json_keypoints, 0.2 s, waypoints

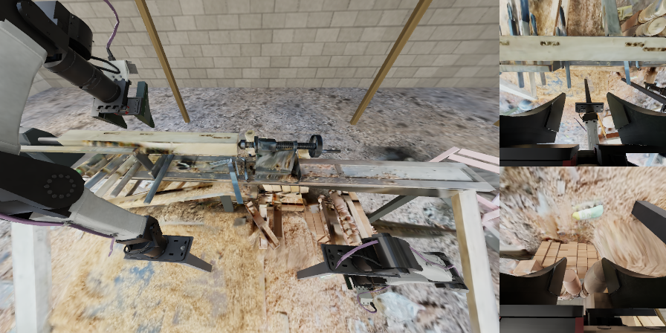R 23 -551 -495, -2 0 -100, -2 100 0, 74. L 279 378 323, 50 0 -86, 2 -100 2, 87. Camera -91 1 564, 65 5 -76, 6 -100 -2
{"right": {"points": [24.5, -551.4, -375.0, 23.7, -597.9, -495.2, 21.4, -503.9, -494.8]}, "left": {"points": [218.8, 378.3, 427.2, 280.4, 324.2, 324.4, 277.8, 431.2, 322.3]}}

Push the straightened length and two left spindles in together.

{"right": {"points": [55.6, -554.7, -371.3, 63.8, -601.6, -491.0, 63.9, -507.7, -491.0]}, "left": {"points": [218.7, 378.2, 427.2, 280.3, 324.2, 324.5, 277.7, 431.1, 322.4]}}
